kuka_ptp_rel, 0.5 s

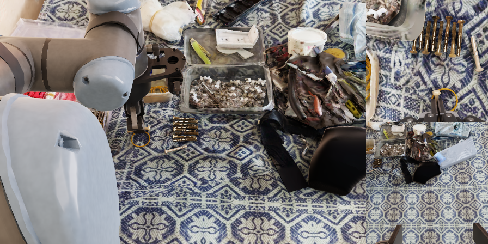R joints -71 -54 -111 -78 82 16, 375 -305 470, 47 1 -88, 1 -100 -1, 88. L joints -90 -136 -78 -56 88 81, 731 104 22, 0 -4 -100, -99 -15 0, 4. Camera 158 -8 769, 62 3 -79, 3 -100 -1

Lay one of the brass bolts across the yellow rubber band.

L: PTP_REL {A1 0.00, A2 -0.32, A3 -0.21, A4 0.52, A5 0.00, A6 0.00}
L: GRIP(0.2)
